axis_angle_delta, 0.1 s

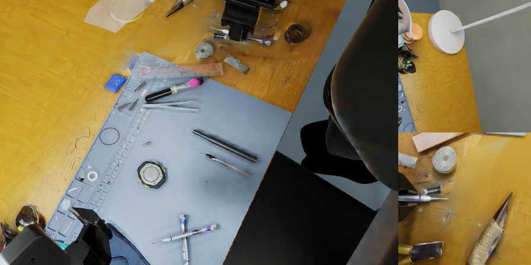R 357 -249 15, 1 1 -100, 28 -96 0, 7. L 360 231 227, 79 -10 -60, -14 -99 -2, 107. Camera 147 192 962, 17 -25 -95, -83 -56 0

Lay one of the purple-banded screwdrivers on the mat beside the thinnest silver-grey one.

right position: -0.2 0.1 -0.1; gripper: 0.0
